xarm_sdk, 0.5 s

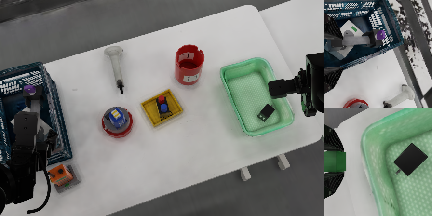R 368 -618 83, -6 -24 -97, 95 -31 2, 35. L 511 200 231, 66 -8 -75, -34 -92 -20, 48. Camera 129 -21 1166, 34 -12 -93, -34 -94 0
right.set_servo_cartesian([367.9, -617.9, 82.8, 178.7, 14.5, 71.9])
right.set_gripper_position(289)
left.set_servo_cartesian([511.2, 200.3, 231.2, -164.9, -39.0, -30.2])
left.set_gripper_position(400)

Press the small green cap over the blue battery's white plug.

right.set_servo_cartesian([369.7, -601.6, 108.6, 175.7, 13.3, 85.6])
right.set_gripper_position(0)
left.set_servo_cartesian([490.1, 152.1, 270.1, -151.9, -40.3, -49.4])
left.set_gripper_position(393)
